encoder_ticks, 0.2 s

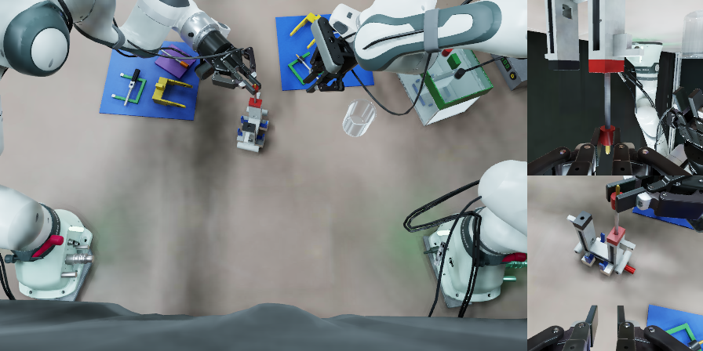R joints -37 20 77 -139 25 155 -92, 365 -120 167, -14 51 -85, 96 27 0, 24. L joints -19 45 -14 -98 -69 86 -40, 342 23 196, -73 -69 0, 69 -73 -2, 16. Camera -172 1 1146, 29 0 -96, 1 -100 1
1632,2277,2922,461,2330,3813,1003,24,1834,2563,1894,929,1268,3024,1597,16

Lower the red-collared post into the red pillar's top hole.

1632,2277,2922,461,2330,3813,1003,24,1824,2615,1895,970,1282,3031,1616,0
